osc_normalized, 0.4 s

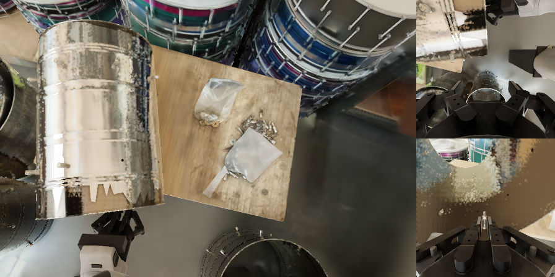R 354 79 91, 82 -12 -57, -8 -99 10, 10. L 329 302 308, 1 0 -100, -100 0 -1, 85. Camera 341 -47 834, 25 -13 -96, -3 -99 12

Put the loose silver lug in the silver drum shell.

[0.306, 0.163, -0.054, 0.077, -0.100, 0.052, 1.00, 0.000, 0.000, 0.000, 0.000, 0.000, 0.000, -1.00]
